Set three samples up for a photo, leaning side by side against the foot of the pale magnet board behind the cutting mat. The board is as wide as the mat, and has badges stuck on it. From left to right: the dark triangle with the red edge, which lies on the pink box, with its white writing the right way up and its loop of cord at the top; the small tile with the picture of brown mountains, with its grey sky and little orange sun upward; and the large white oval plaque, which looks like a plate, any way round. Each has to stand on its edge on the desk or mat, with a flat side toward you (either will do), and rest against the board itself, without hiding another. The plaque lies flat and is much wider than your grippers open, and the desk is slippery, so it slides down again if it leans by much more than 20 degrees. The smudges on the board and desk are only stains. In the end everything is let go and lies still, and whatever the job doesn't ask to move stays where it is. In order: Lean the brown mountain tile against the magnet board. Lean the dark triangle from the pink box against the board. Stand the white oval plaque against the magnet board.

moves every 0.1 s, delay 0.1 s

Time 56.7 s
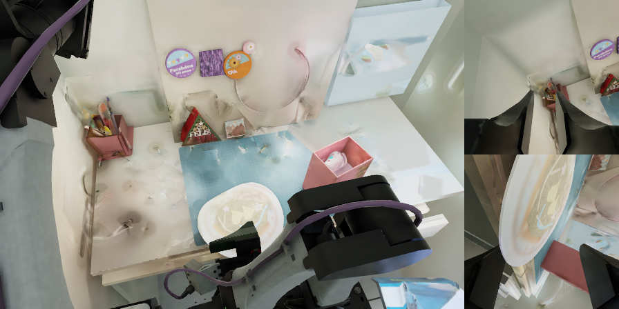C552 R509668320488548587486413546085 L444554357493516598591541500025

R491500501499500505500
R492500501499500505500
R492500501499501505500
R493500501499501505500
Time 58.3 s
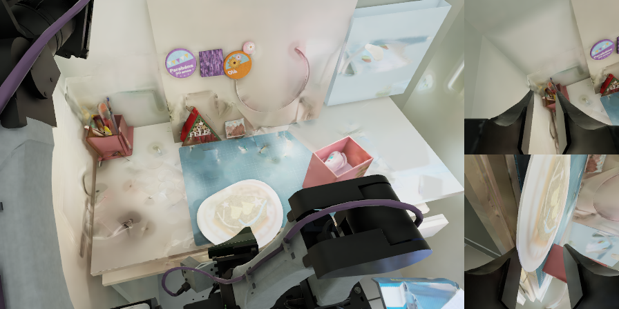C552 R507667321486544589492410544038 L444554357493516598591541500025

R499490501507500500469
R500486502507500499480
R499482502507499499482
R498481502506499499493
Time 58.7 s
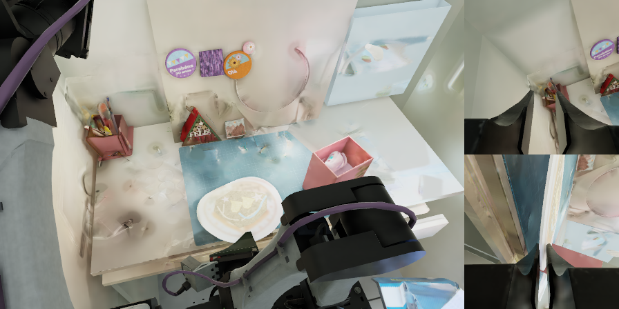C552 R507664322486538592493407537005 L444554357493516598591541500025

R498487500503500500495
R498494498
R498499497
R498500497
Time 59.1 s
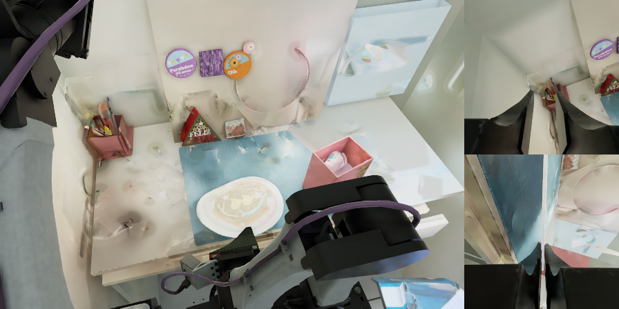C552 R507661323485533593492406533003 L444554357493516598591541500025

R498500497
R499501497
R499502497
R500502498
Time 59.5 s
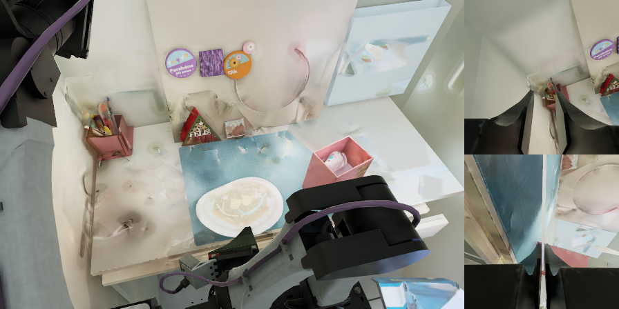C552 R507660323486533593493406533002 L444554357493516598591541500025

R500503498
R500503499
R500503499
R500503499
R500503499
R500503499
R500503499
R500503499
R500502499
R500502499
R500502499
R500502499
R500502499
R500502499
R500502499
R500502499
hold
R498491507498500499498
R497480514497501499498
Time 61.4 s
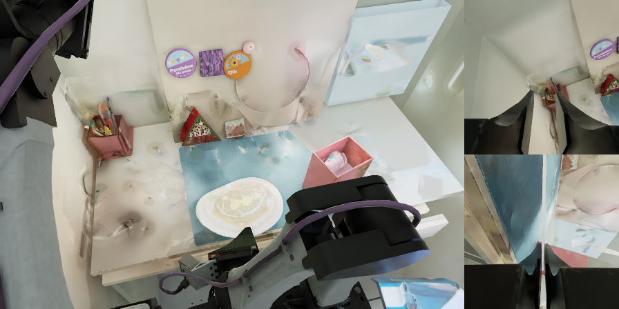C552 R506660323485535593491406534002 L444554357493516598591541500025

R496471531494502497498
R496467546493502493498
R497469551494501489498
R495472548495497485498
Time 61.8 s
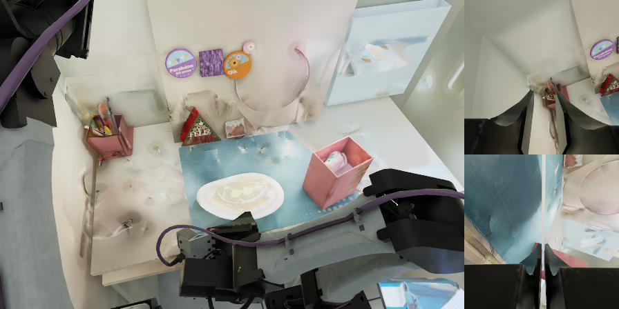C552 R507653333491547588499412547002 L444554357493516598591541500025

R493473543497495485498
R496471543496497487498
R502469544496499488498
R506469543497501489498
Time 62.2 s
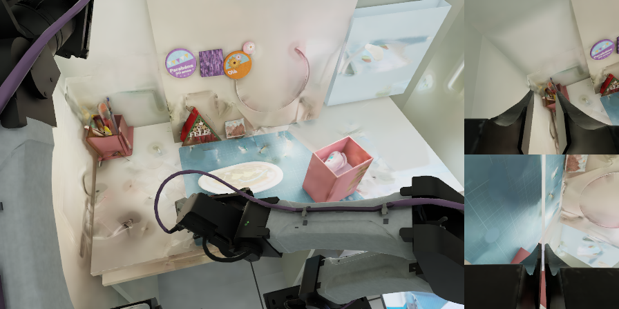C552 R505647345492558581491419558002 L444554357493516598591541500025

R516473542496502486498
R524479541494502484498
R529481540494503483498
R532482539493503483498
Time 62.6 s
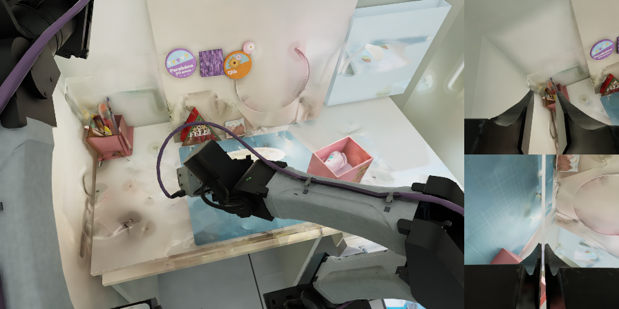C552 R509641357497566575488426566002 L444554357493516598591541500025

R534483537492503483498
R538483538491503483498
R530487527495502485498
R531488526494502485498
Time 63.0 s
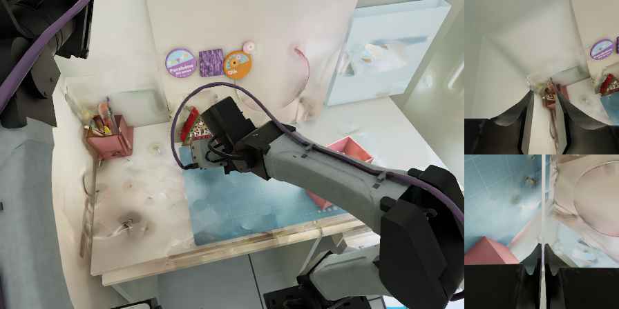C552 R517636367504574567486434574002 L444554357493516598591541500025

R535489528493503484498
R540486536491504483498
R536487529494504485498
R535490527493503484498
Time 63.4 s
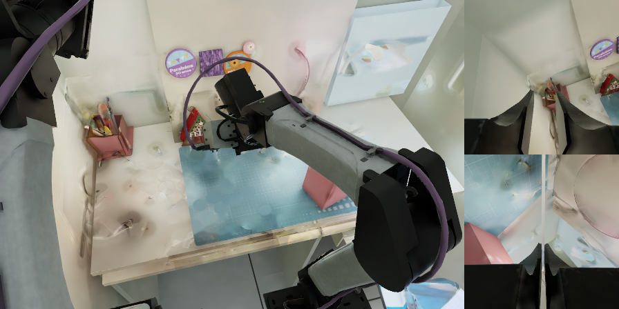C552 R523633375509580559483443580002 L444554357493516598591541500025

R537491528491503484498
R538490532491504484498
R536497533492505484498
R528504529492503485498
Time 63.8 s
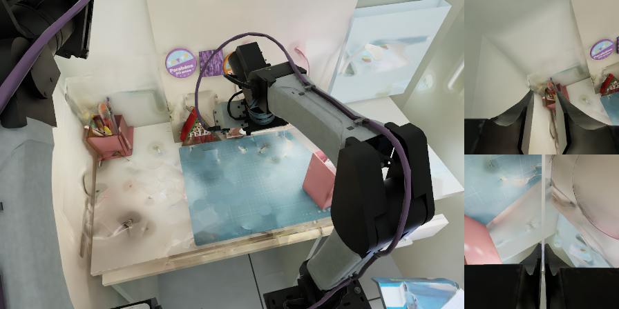C552 R529631384515584552482451585002 L444554357493516598591541500025

R521506520494502487498
R519508519496502488498
R518506518498503488498
R517506521499503489498
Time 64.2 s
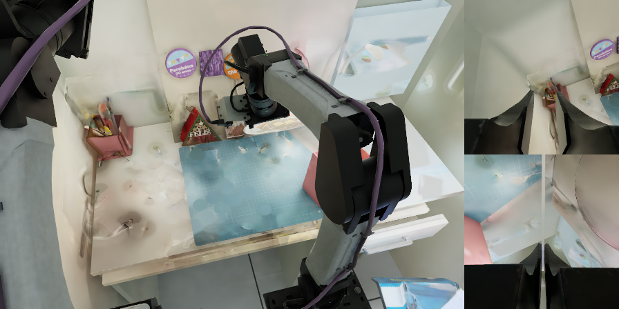C552 R530634388517587546480457588002 L444554357493516598591541500025

R518504517499504489498
R519503515499504489498
R519501515500504489498
R519502515500504489498
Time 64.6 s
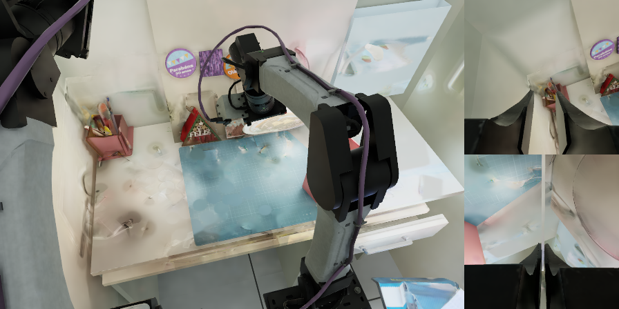C552 R529636392518588544480459589002 L444554357493516598591541500025

R520504514500504489498
R520504514500504489498
R520504515500504489498
R520504513499504489498
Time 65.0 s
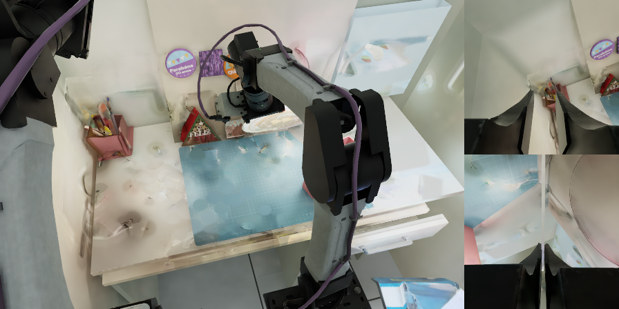C552 R528637394518588544480460589002 L444554357493516598591541500025

R521504510499504489498
R521504507499503489498
R522504505499503489498
R522504505499503489498
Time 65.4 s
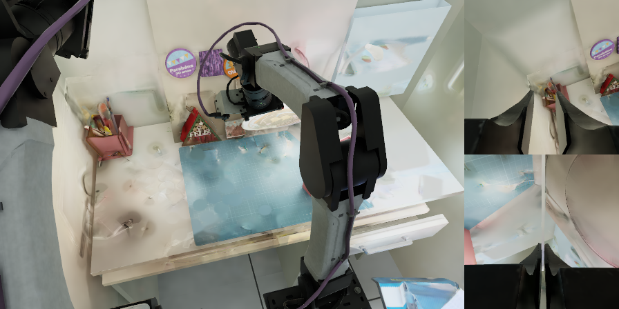C552 R528637396518588544480460589002 L444554357493516598591541500025

R522504505499503489498
R520504504499503490498
R516503502499503491498
R511502500499502493498
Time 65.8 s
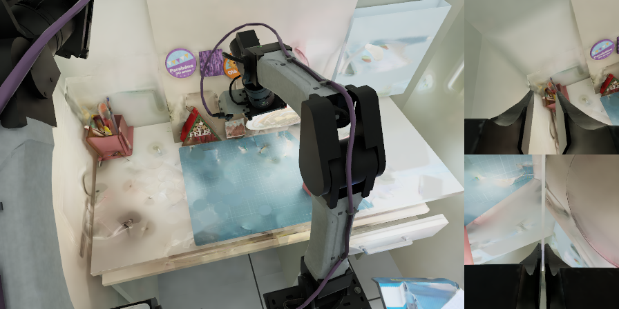C552 R531638397522587544479461590002 L444554357493516598591541500025

R510502500500502494498
R507502499500502496498
R505502499
R504502498
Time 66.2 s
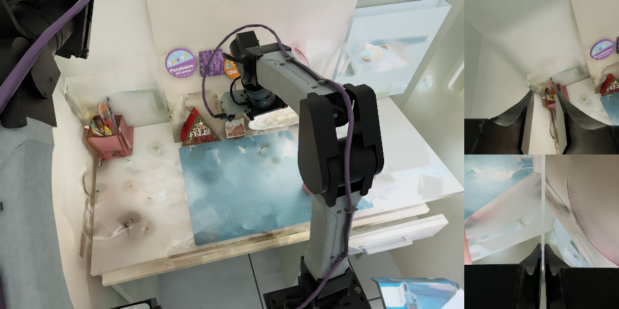C552 R533638398526586544479461590002 L444554357493516598591541500025

R503502498
R500502498
R498501498
R497501497
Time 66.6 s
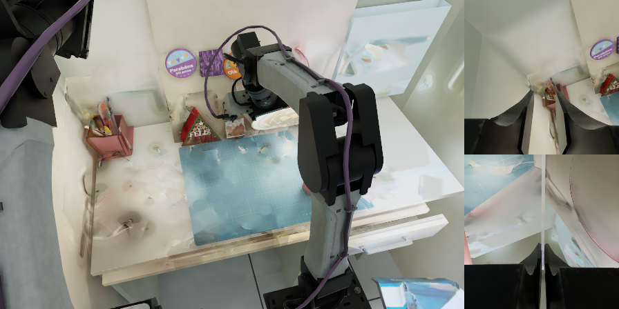C552 R534638398529586543479462590002 L444554357493516598591541500025

R497501497
R497501497
R497501498
R496501498
R496501498
R497501498
R498500501499499502514
